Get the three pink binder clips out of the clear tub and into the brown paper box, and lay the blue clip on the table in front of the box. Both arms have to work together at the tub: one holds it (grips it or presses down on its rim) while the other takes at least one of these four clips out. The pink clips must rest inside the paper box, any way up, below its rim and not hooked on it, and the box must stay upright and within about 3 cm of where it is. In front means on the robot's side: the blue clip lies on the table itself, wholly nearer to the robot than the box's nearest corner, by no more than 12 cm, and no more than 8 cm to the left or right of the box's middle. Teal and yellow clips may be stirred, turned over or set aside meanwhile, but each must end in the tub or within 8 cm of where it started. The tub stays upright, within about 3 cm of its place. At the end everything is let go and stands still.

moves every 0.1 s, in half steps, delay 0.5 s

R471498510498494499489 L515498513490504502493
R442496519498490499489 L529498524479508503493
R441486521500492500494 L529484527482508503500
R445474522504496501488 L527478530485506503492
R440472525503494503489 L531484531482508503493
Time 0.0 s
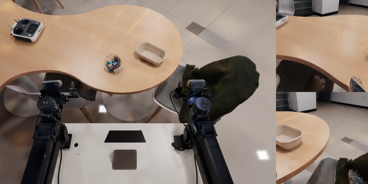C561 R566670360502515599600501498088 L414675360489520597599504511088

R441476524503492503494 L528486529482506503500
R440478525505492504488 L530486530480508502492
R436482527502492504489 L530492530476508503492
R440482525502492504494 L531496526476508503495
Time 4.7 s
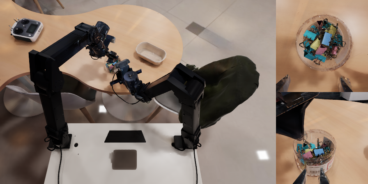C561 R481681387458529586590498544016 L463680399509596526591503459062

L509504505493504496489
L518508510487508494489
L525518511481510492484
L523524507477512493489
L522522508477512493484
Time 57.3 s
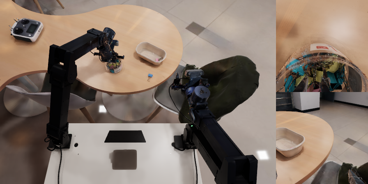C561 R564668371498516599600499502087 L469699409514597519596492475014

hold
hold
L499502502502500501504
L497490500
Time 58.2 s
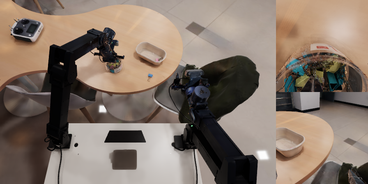C561 R564668371498516599600499502087 L469699409513597520596492475002

L494420482506512505500
L488406474512524510500
L483432465512524510500
L481466463508516506500
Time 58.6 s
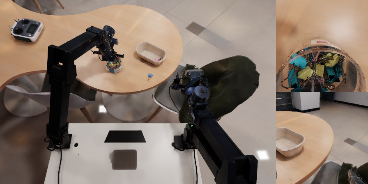C561 R564668371498516599600499502087 L469692408513597520596492474002

L483492467502510504500
L487494478503506503500
L490488484507506501500
L492488488506504500500
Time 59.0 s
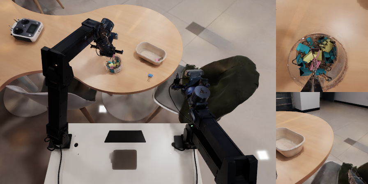C561 R564668371498516599600499502087 L467679404511596524594498465002

L493488489504504501500
L495490488
L493492486504504501500
L495492490506504500500
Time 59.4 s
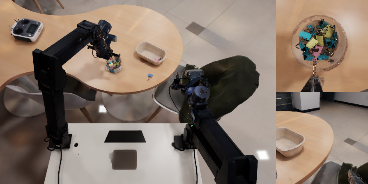C561 R564668371498516599600499502087 L464679398510597523592500461002

L498492496
L502490501
L500492503
L500492503
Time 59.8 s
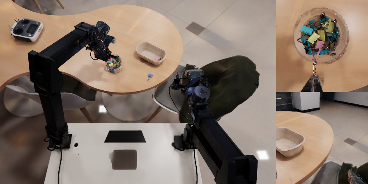C561 R564668371498516599600499502087 L463679395509597524591502459002

L502492501
L502492501
L500492503
L500492503
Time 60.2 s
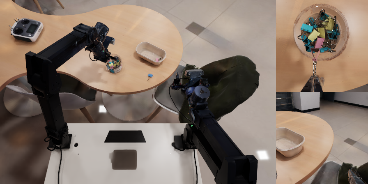C561 R564668371498516599600499502087 L463678395510596525591502458002

L500492503
L502492501
L502492501
L500492503
L500494503
L502494501
L502494501
L500492503
L499494502
L500494500
L502494501
L502494501
L500494500
L500494500
L499494502
L500496500
L502496501
L527494515505502497500
L554494529509506492500
L573496538513508490500
L576500538513506488500
L574498539513506488500
L574496539513504488500
L574496539513506488500
L576496538513506488500
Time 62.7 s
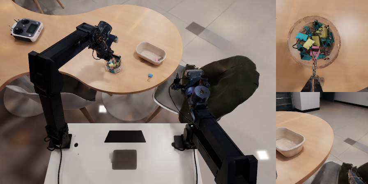C561 R564668371498516599600499502087 L470678399513595530589502455002

L574498539514506486500
L574500539513506488500
L576502540513506488500
L576504538513506488500
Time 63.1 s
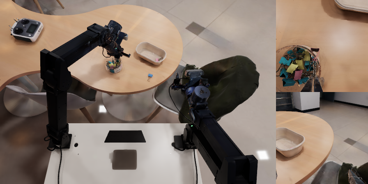C561 R564668371498516599600499502087 L483678406520591536587500451002

L574508536512504489500
L573508538512504489500
L573510538512504489500
L570514538512504489500
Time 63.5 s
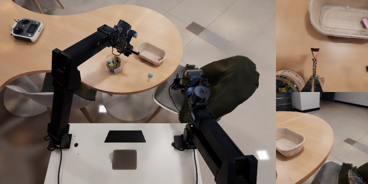C561 R564668371498516599600499502087 L497679413527586543585499448002

L571518536512506489500
L565518534511506491500
L543534523503502497500
L521550510495500503500
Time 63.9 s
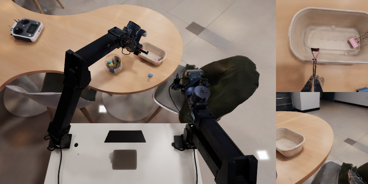C561 R564668371498516599600499502087 L510682419533582547583498445002

L504550501492500506500
L498540499493500505500
L502512501
L503498503
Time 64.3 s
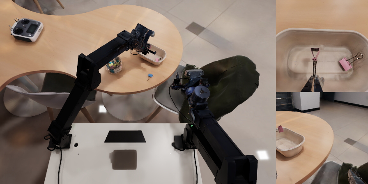C561 R564668371498516599600499502087 L521688425538577551581498442002

L500494503501500498514
L500496503501500498511
L503494503501500498507
L503492503
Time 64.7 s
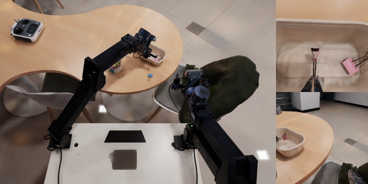C561 R564668371498516599600499502087 L522696425535581547581498442002

L502492504
L500496503
L500468503504500495500
L500444503508500494500
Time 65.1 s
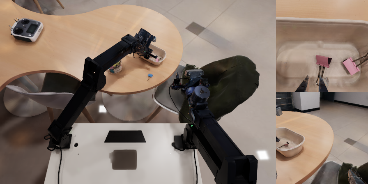C561 R564668371498516599600499502087 L522696425535581547581498442012

L486424498507500495500
L468416494505500497500
L447442482496500505500
L431468476488500511500
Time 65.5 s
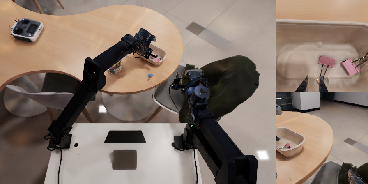C561 R564668371498516599600499502087 L522696425535581547581498442012

L424482472483500514500
L447488479488502511500
L450488476488502511500
L439490473484502516500
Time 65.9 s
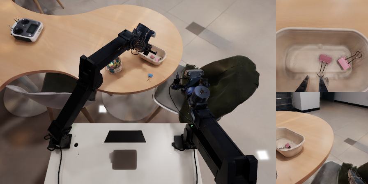C561 R564668371498516599600499502087 L518684423536580548581499442012

L432490466480502517500
L429490466479502519506
L424490470479502519506
L428492468479502519500
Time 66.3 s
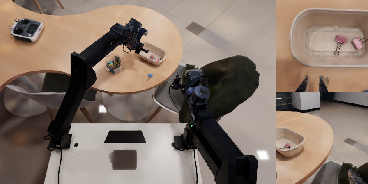C561 R564668371498516599600499502087 L505683420528587542582501443012

L426500467478502520505
L431502468479502522500
L435506472480502520500
L454506477486502514500
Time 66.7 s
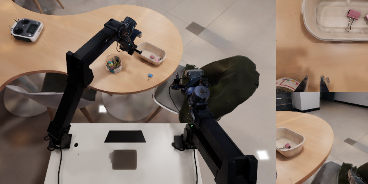C561 R564668371498516599600499502087 L493682414518594530581503442017

L466512482487502512500
L472518487488500511500
L475520487488500511500
L478518489489500509500
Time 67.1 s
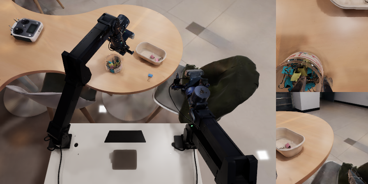C561 R564668371498516599600499502087 L480681409506598518580506441022

L482512493492500506500
L485510493492500506500
L485510493492500506500
L482512490492500506500
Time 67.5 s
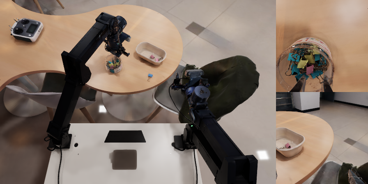C561 R564668371498516599600499502087 L475684406500599511580507440022

L484510491493500505500
L488506495
L494498498
L497498497
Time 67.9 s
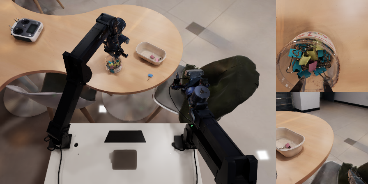C561 R564668371498516599600499502087 L473686406496600507580507440022

L497496497
L497496497
L497496497
L497496497
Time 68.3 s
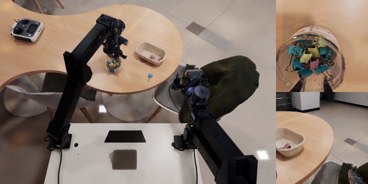C561 R564668371498516599600499502087 L471688405494600504580507440022

L497496497
L497496497
L497496497
L497496497
L497496497
L497496497
L497496497
L497496497
L497498497
L497496497
L498496499
L498494499
L498496499
L498496499
L497496497
L497496497
L498496499
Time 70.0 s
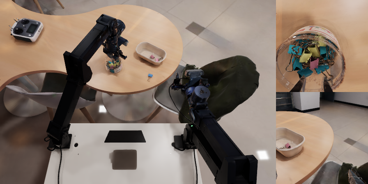C561 R564668371498516599600499502087 L471688405494600504579507440022

L499494502
L499494502
L498496499
L497498497
L497498497
hold
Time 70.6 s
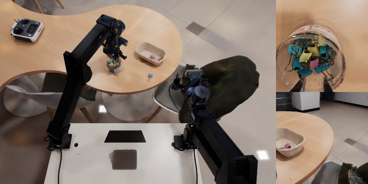C561 R564668371498516599600499502087 L471688405494600504579507440022

L498494499
L498494499
L497510500
L494526500
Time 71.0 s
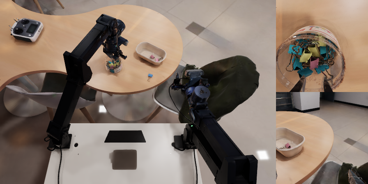C561 R564668371498516599600499502087 L471688404494600504579507440022

L493536505
L494532508
L496518507
L499514504
L497512503
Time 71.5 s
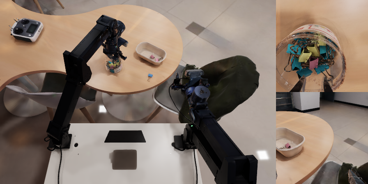C561 R564668371498516599600499502087 L470691404493600503579507440022

L497512503
L497504503
L499502504
L499506502
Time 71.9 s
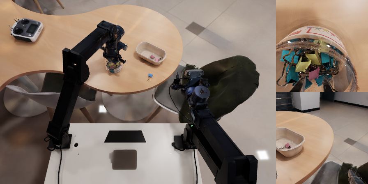C561 R564668371498516599600499502087 L469697404494600503579507440022

L499510502
L499508502
L499504502
hold
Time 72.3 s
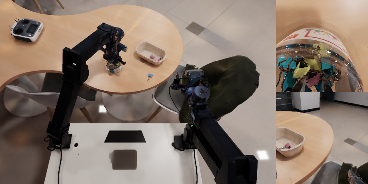C561 R564668371498516599600499502087 L469699404494600504579507440022

hold
L498502499500500500494
L498502499500500500494
L500500500500500500489
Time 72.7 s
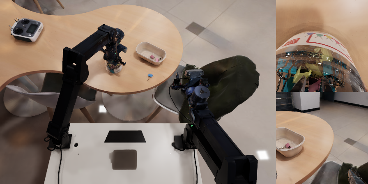C561 R564668371498516599600499502087 L469701405494600504579507440022

L500500500500500500491
L500500500500500500492
L500500500500500500495
L500500500500500500495
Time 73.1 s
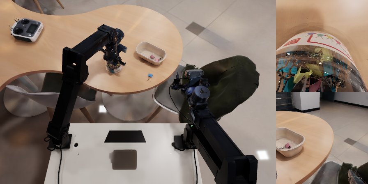C561 R564668371498516599600499502087 L469701404494600504579508440017

L500500500500500500504
hold
hold
hold
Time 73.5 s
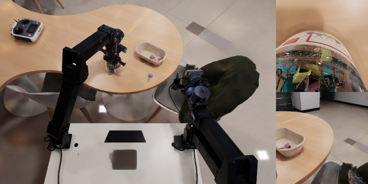C561 R564668371498516599600499502087 L469701404494600504579508440014

L499490502
L499478502
L497468503
L496468502
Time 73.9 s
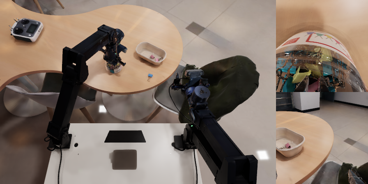C561 R564668371498516599600499502087 L469701404494600504579508440014

L494462500
L492454501497500500500
L493438499501500498500
L494430498505500497500
L497456495
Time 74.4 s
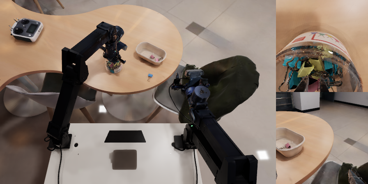C561 R564668371498516599600499502087 L469696406494600506580508440014

L498484493
L500498494
L500496497
L501498498
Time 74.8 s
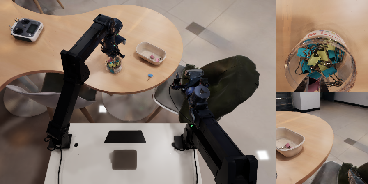C561 R564668371498516599600499502087 L468684408496599510580509440014

hold
hold
L501502496
L501502496
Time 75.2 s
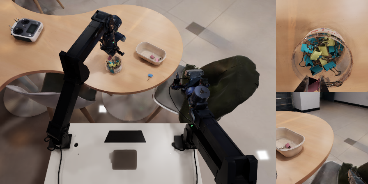C561 R564668371498516599600499502087 L468683407496599509580509440014

hold
hold
hold
hold
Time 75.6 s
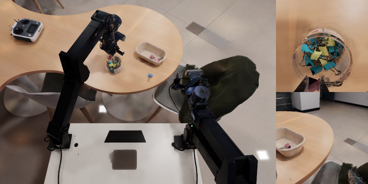C561 R564668371498516599600499502087 L468682407496599510580509440014

L528500513508502491500
L554500529519502484500
L558496536521500481500
L567490538525500479500
L569488540528498476500
L562488539525498479500
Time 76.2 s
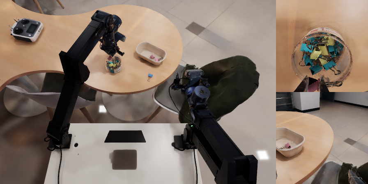C561 R564668371498516599600499502087 L468683408496599510580509440014

L565486541525498477500
L569488542526500475500
L562490539524500478500
L565484541526500478500
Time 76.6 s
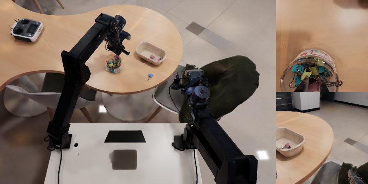C561 R564668371498516599600499502087 L480684413507597522580508440014

L570484544526498478500
L567486541524498478500
L569492542524498478500
L570498544522498480500
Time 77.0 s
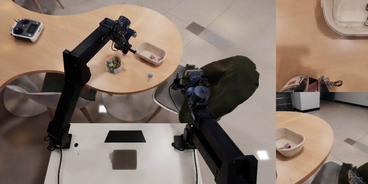C561 R564668371498516599600499502087 L491685420519592535580506441014

L575496547524500478500
L554494532516500484500
L551500533516500484500
L557508538519498484500
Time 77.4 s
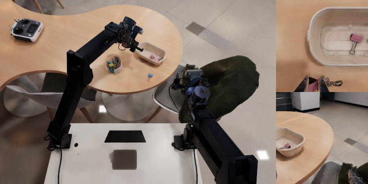C561 R564668371498516599600499502087 L503683426530583547581504442014

L553512534517498486500
L531530519505498494500
L514536512498498499500
L504538508
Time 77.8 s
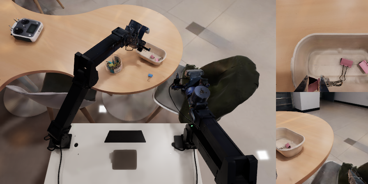C561 R564668371498516599600499502087 L515685433538574556581502442014

L500536503496498502500
L500514506
L502500507
L500492506503500500514
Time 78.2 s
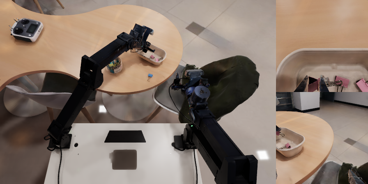C561 R564668371498516599600499502087 L521691436540571558581502441014

L500492506503500500511
L500496506501498498507
L500498506
L500498506
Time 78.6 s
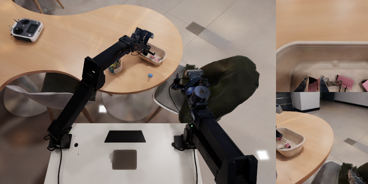C561 R564668371498516599600499502087 L520697435539573556581501441014

L500496506
L500472506505500497500
L500446506511500493500
L488426498513498490500
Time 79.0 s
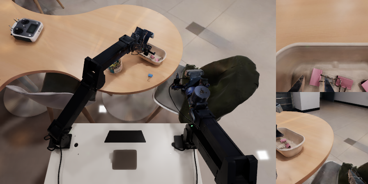C561 R564668371498516599600499502087 L521696435539573556581502441025

L480408493517496489500
L462422483516494490500
L448448475515490492500
L439464470512490495500
L462468486511492493500
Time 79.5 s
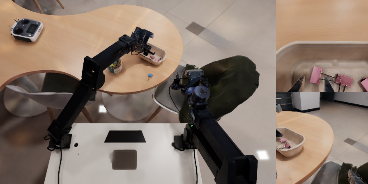C561 R564668371498516599600499502087 L519693434539573556581501441025

L462466486512492492506
L452470476514490493506
L439470467512488495500
L461466488512490495500
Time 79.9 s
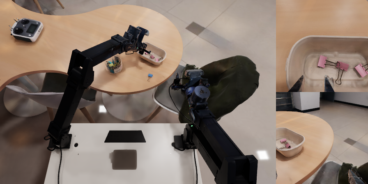C561 R564668371498516599600499502087 L510685427539569561583502444025

L461470488511490493508
L451478474511488493508
L437478466512486495505
L460472485514490493500
